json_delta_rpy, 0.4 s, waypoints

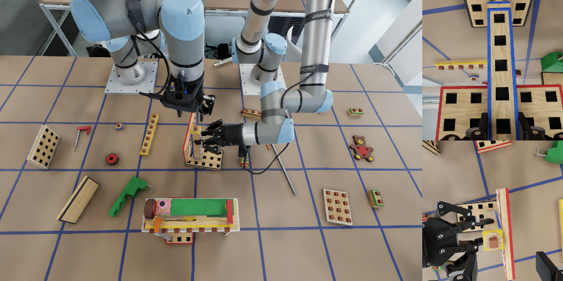R 494 -11 310, 0 0 -100, -22 -98 0, 66. L 496 12 177, -16 -89 -43, 98 -18 -1, 32. Camera 869 24 809, -50 5 -87, 2 100 4

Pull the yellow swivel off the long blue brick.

{"right": {"position": {"x": -0.4, "y": 15.3, "z": -15.9}, "rotation": {"roll": 0.1, "pitch": -0.2, "yaw": 3.3}}, "left": {"position": {"x": -0.2, "y": 0.0, "z": 0.0}, "grip": 0.00}}
